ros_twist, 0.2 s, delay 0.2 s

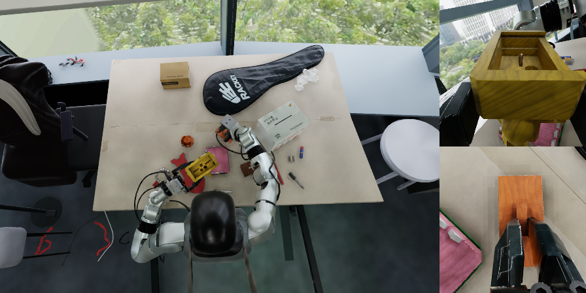R 414 -66 36, 37 46 -81, 73 -68 -5, 8. L 218 63 181, 51 -85 13, -79 -52 -33, 62. Camera 3 -15 1039, 33 -2 -94, -6 -100 0

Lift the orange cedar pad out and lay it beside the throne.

right_twist: {linear: {x: 0.000, y: 0.003, z: -0.025}, angular: {x: 0.00, y: 0.00, z: 0.00}}
right_gripper: {position: 0.000}
left_twist: {linear: {x: 0.000, y: 0.000, z: 0.000}, angular: {x: 0.00, y: 0.00, z: 0.00}}
left_gripper: {position: 0.021}
